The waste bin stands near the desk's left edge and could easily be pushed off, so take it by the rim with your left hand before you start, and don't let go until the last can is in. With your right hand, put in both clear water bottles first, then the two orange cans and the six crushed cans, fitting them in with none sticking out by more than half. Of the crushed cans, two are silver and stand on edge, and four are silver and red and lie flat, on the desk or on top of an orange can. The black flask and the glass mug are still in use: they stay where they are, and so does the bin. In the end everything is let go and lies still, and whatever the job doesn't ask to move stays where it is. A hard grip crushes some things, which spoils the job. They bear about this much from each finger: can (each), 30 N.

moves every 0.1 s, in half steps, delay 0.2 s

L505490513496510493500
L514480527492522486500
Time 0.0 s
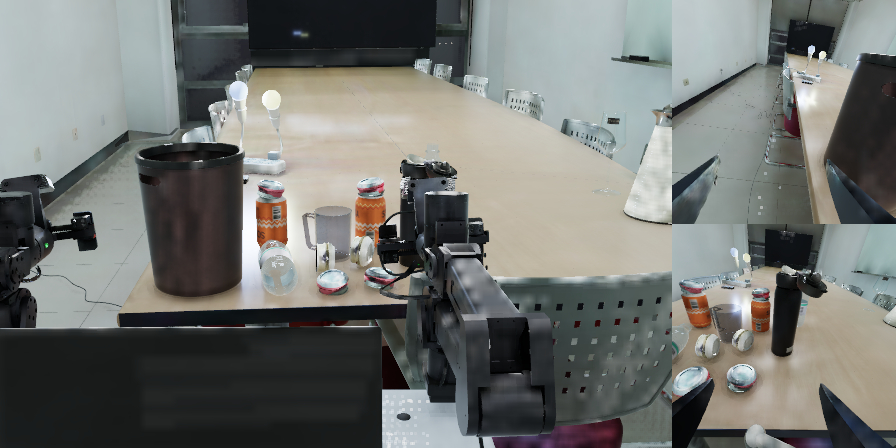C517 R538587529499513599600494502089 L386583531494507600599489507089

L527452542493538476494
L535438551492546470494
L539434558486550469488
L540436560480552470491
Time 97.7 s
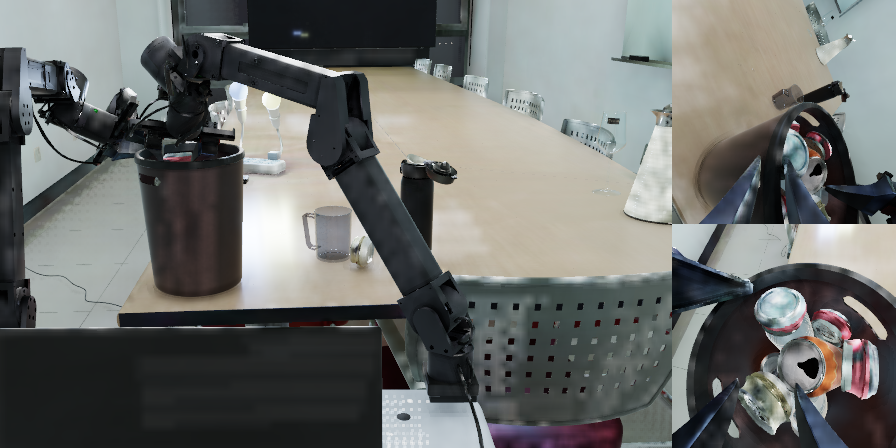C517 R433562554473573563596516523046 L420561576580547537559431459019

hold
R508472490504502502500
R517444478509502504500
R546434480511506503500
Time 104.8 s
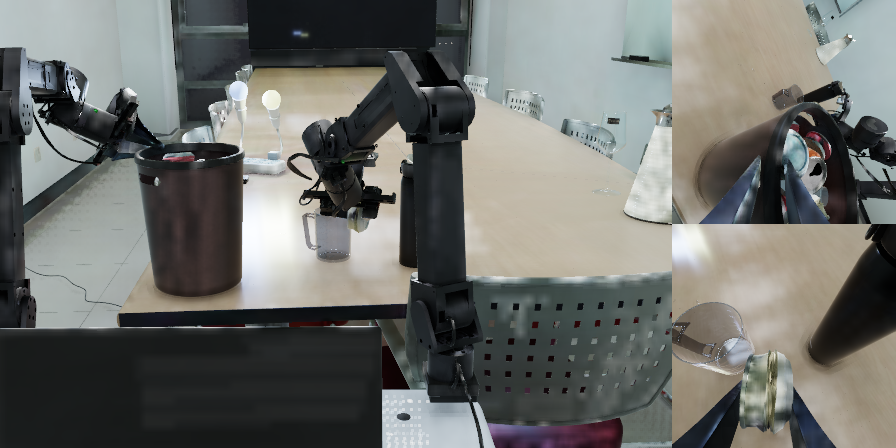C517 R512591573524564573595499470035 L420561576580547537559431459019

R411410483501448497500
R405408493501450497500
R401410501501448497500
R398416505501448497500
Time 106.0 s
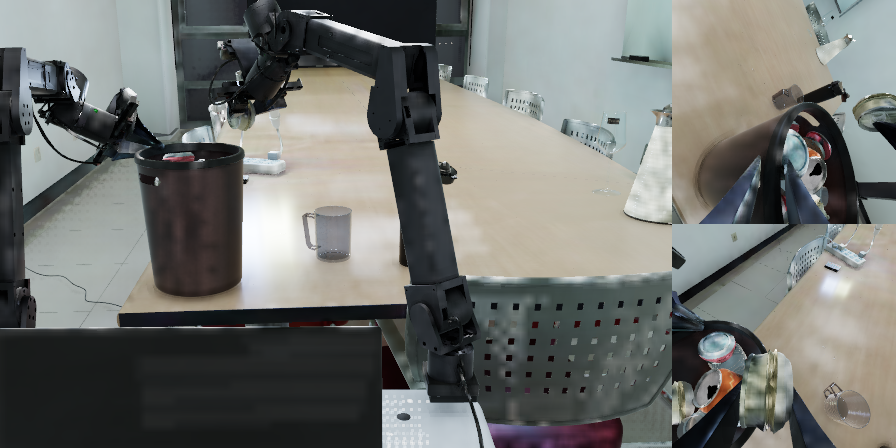C517 R457544573456559567583499556035 L420561576580547537559431459019

R444550491489478490500
R465566493486486488500
R483560494487490489500
R488548495490492494500
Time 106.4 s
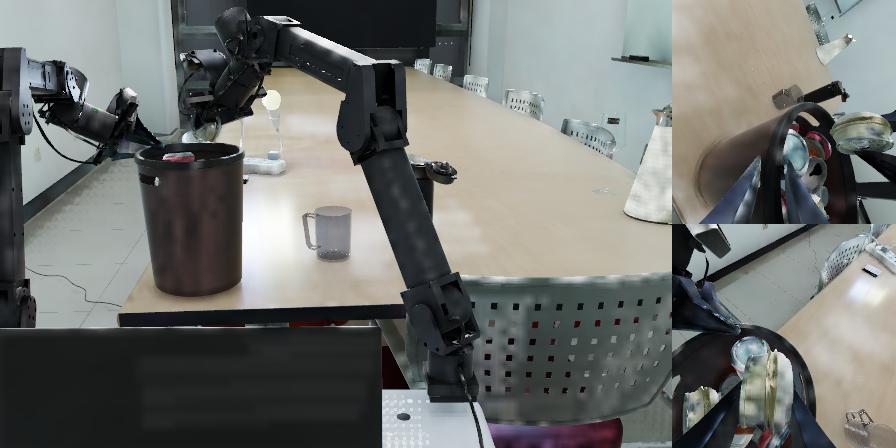C517 R443550572449564557573498569035 L420561576580547537559431459019

R491526496495494499514
R492512498498496501513
R492504498498496501508
R492504498
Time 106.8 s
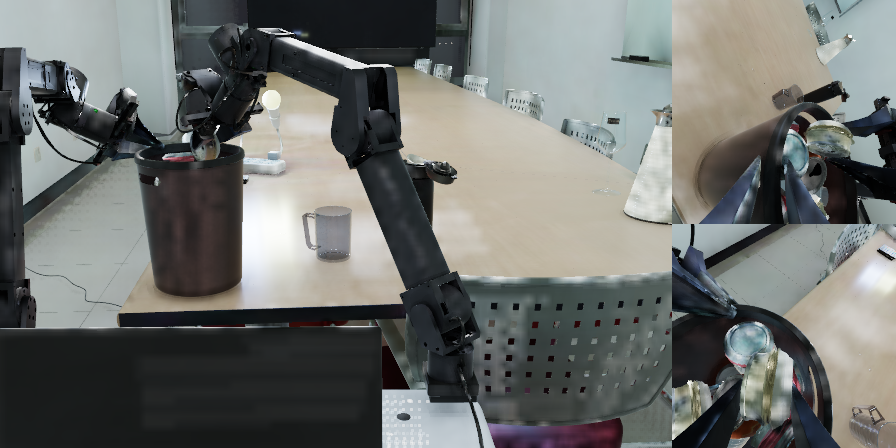C517 R443557571451570552572498570042 L420561576580547537559431459019

R492504498
R492508498
R494506497
R496502498
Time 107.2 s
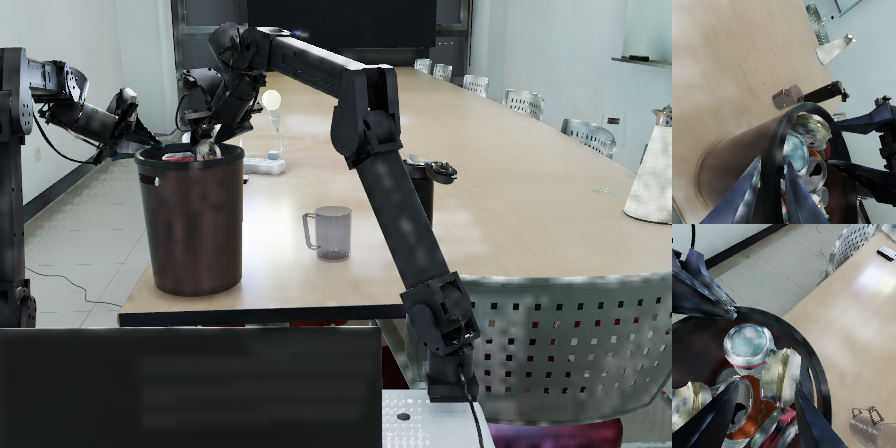C517 R442557571451570552571498570046 L420561576580547537559431459019

hold
hold
hold
hold
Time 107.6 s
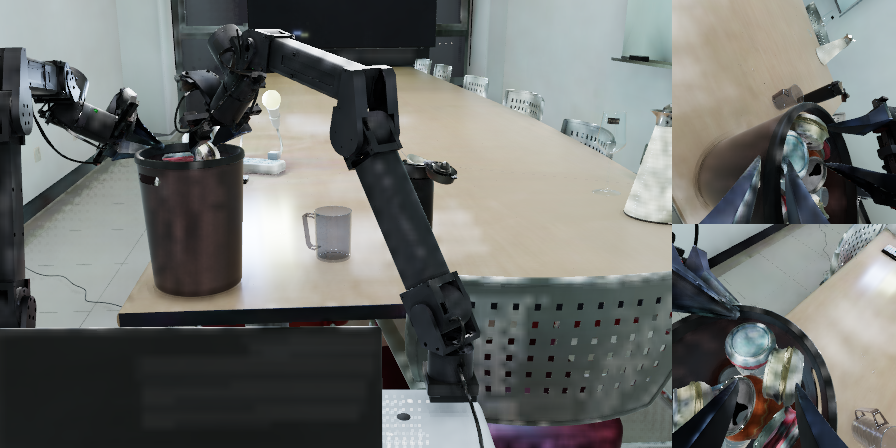C517 R442558571450570551570499571046 L420561576580547537559431459019

hold
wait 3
R511478491502500503500
R522454482506498506500
R548440476508498509500
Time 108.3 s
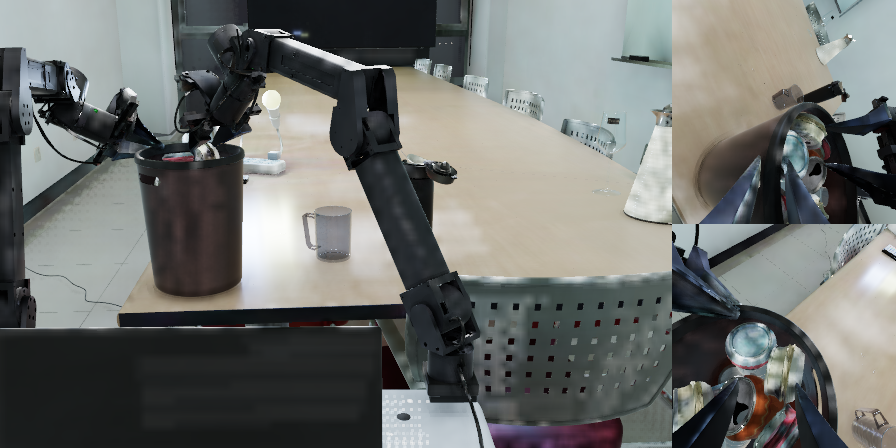C517 R442558571450570551570499571046 L420561576580547537559431459019

R568438474511496510500
R588444483510494508500
R593448484508492509500
R584458485507490508500
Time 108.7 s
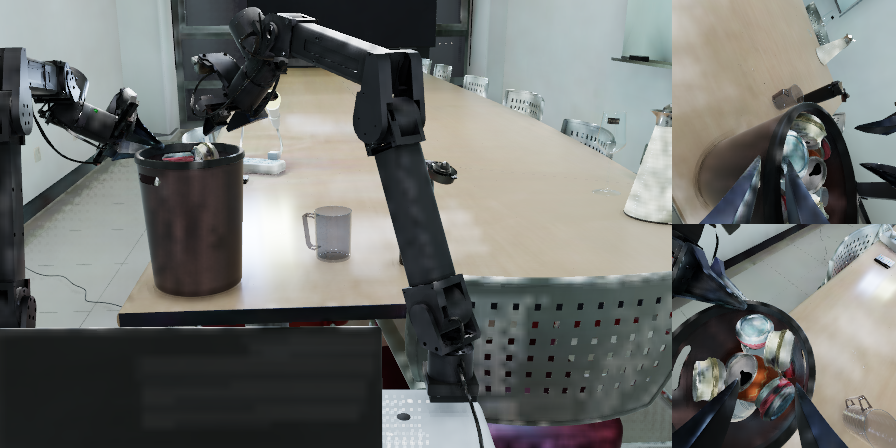C517 R452549566446566552569499573046 L420561576580547537559431459019

R572464485507490508500
R551474488506490506500
R536480490506490506500
R517490493503492505500
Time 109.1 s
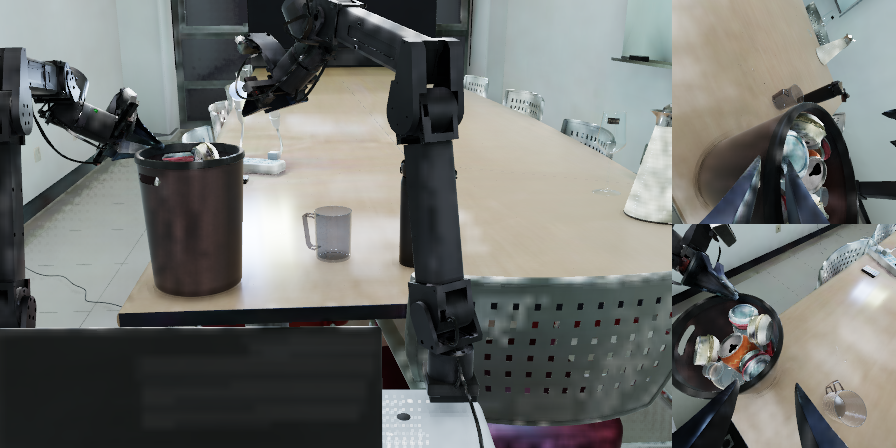C517 R468541564441561552566500575046 L420561576580547537559431459019

R504494495
R499496498
R499496498
R499496498
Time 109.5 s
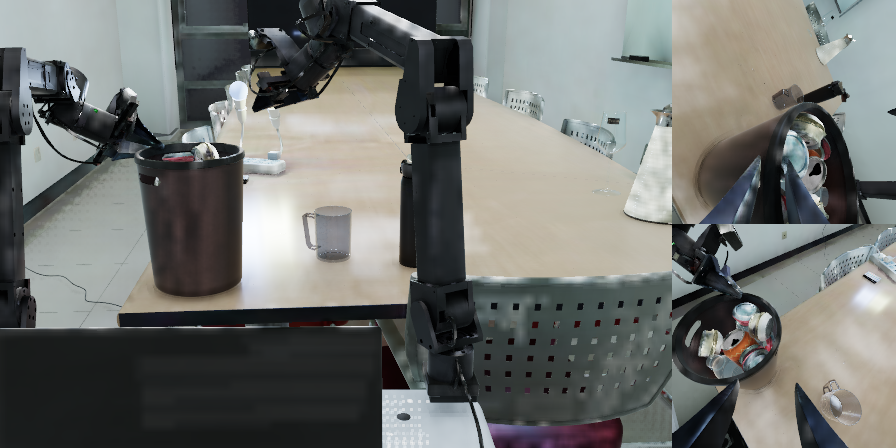C517 R471539563437559550563501578046 L420561576580547537559431459019

R500496500
R500496500
hold
hold
hold
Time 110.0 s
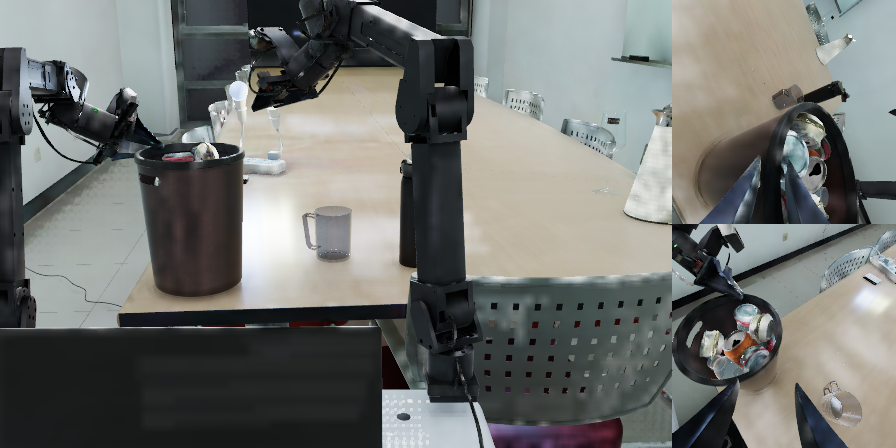C517 R471539563437559550563500578046 L420561576580547537559431459019

hold
L500500500500500500537
L500500500500500500537
L503494498501502497524
L503490498502502496505
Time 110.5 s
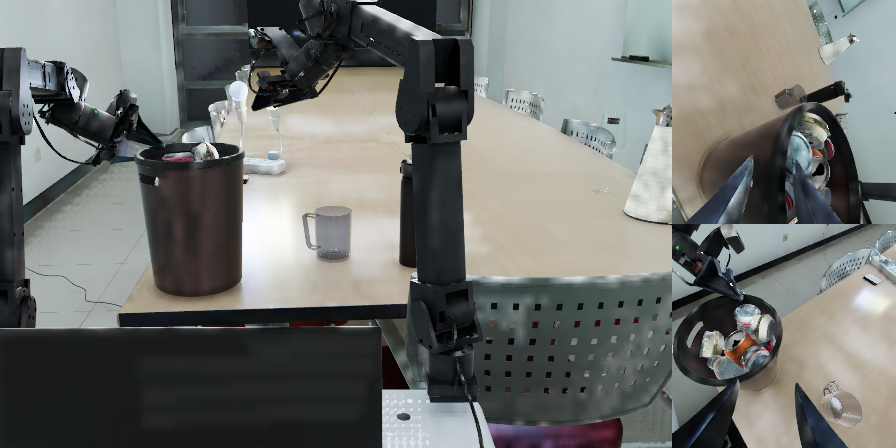C517 R471539563437558551563500578046 L420562576579548537560431460041

L503490498
L503492498
L503492498
L482482490
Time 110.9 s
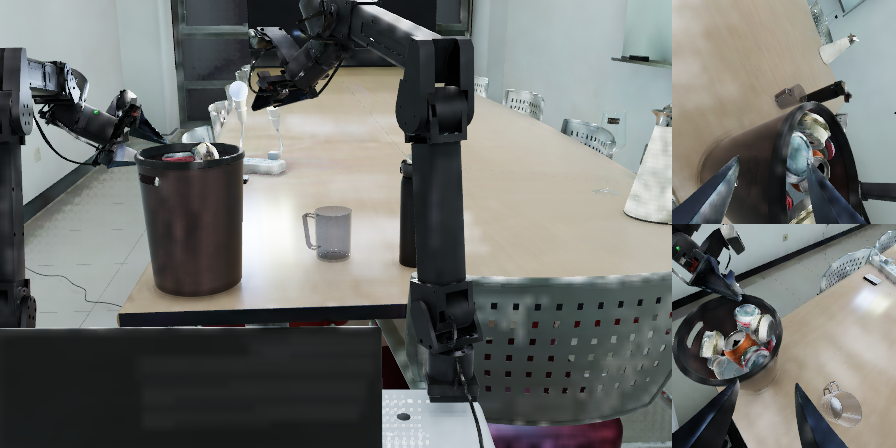C517 R471539563437558551563500578046 L420561576580548537560431460055

L461470481
L440452470
L434442463
L447450466
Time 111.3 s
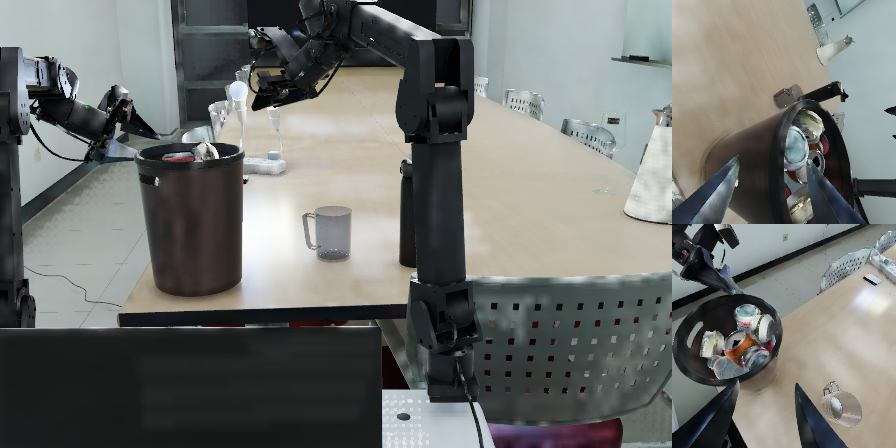C517 R471539563437558551563500578046 L415558575580547538559430460055

L463466473
L485488486
L498498492
hold
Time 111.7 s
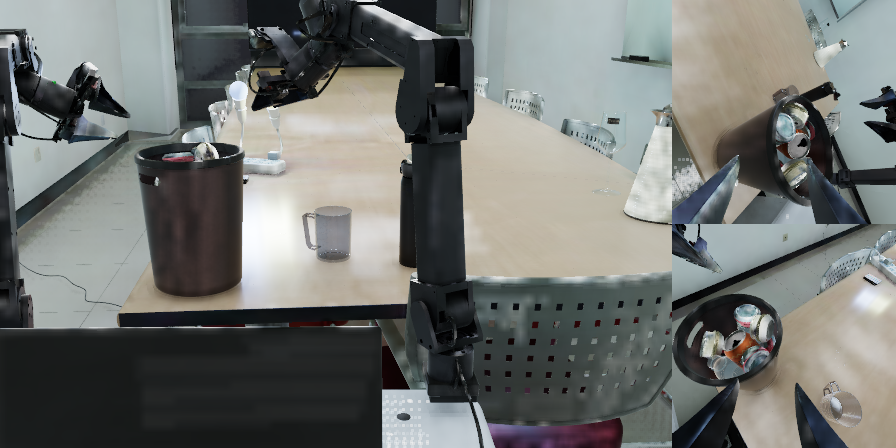C517 R471539563437558551563500578046 L405548570580546538560431459055

hold
hold
hold
hold
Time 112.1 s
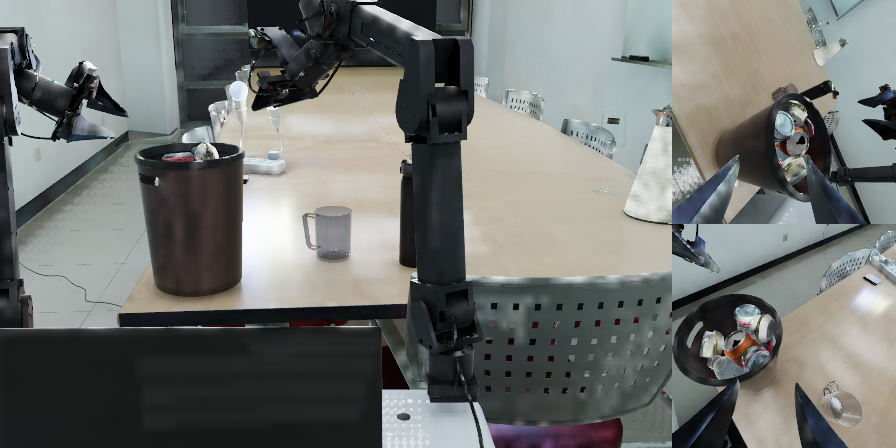C517 R471539563437558551563500578046 L405548570580546538559431459055

hold
hold
hold
hold
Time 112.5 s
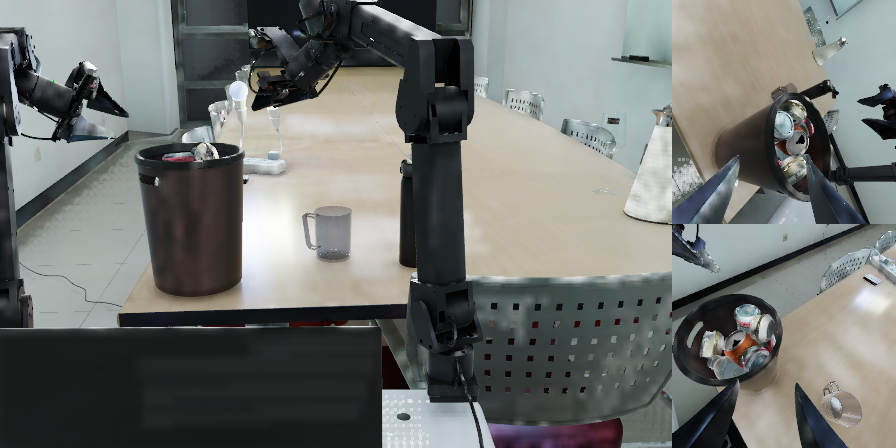C517 R471539563437558551563500578046 L405548569580546537559430459055

hold
hold
hold
hold
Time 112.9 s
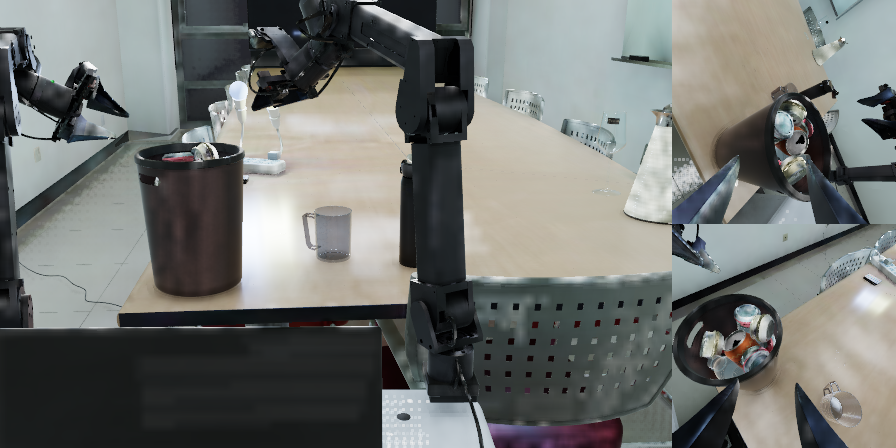C517 R471539563437558551563500578046 L405548569581546537559430459055

done
